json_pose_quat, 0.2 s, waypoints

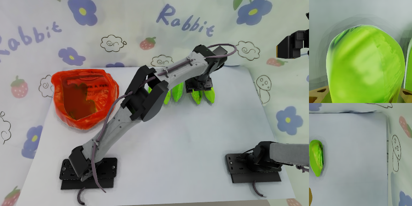R 277 -357 310, 46 -1 -89, -1 -100 1, 94. L 324 -137 29, 11 -17 -98, 2 -99 17, 48. Camera -51 93 640, 45 -4 -89, -4 -100 3
{"right": {"position": [0.277, -0.357, 0.310], "rotation": [0.007, 0.972, -0.002, 0.236], "gripper": 0.094}, "left": {"position": [0.324, -0.137, 0.029], "rotation": [0.085, 0.995, 0.013, 0.056], "gripper": 0.048}}

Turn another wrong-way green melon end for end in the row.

{"left": {"position": [0.323, -0.136, 0.025], "rotation": [0.079, 0.995, 0.009, 0.053], "gripper": 0.044}}
